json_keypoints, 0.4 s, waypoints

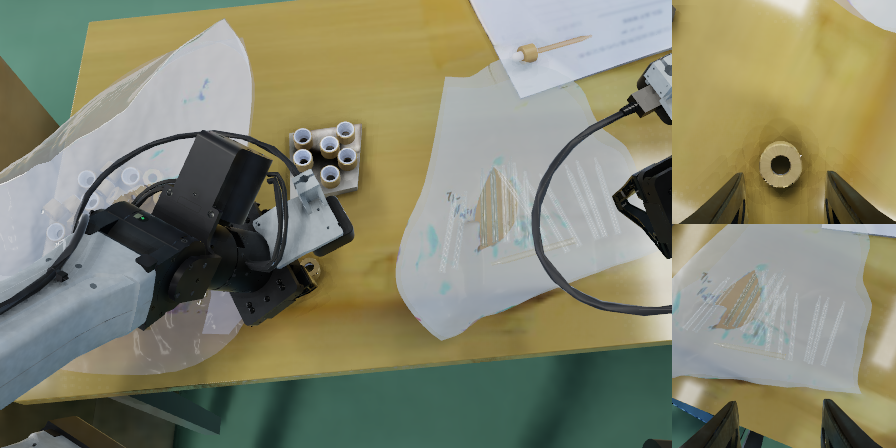R 237 -217 194, 42 24 -88, 49 -87 -1, 41. L 221 83 32, 22 -41 -88, -87 -49 1, 40. Camera 0 1 700, 38 6 -92, 3 -100 -5
{"right": {"points": [187.4, -246.0, 299.2, 222.2, -190.1, 194.3, 252.5, -243.6, 193.9]}, "left": {"points": [195.0, 132.4, 138.5, 195.1, 68.1, 32.8, 247.4, 97.5, 32.0]}}

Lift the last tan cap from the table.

{"right": {"points": [187.4, -246.0, 299.3, 222.0, -189.8, 194.4, 252.7, -243.8, 194.0]}, "left": {"points": [200.6, 126.8, 124.3, 203.5, 60.8, 19.8, 255.5, 90.7, 19.5]}}
